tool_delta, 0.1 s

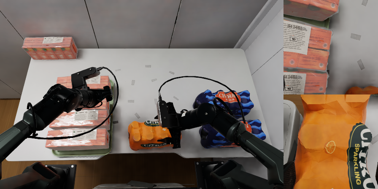R 84 697 162, -59 81 -4, -10 -3 99, 81. L -152 662 272, 20 91 37, 93 -29 21, 100. Camera 862, 2 92 40, 100 -2 0

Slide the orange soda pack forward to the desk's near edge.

R501500502501501506472 L500500500500500500499
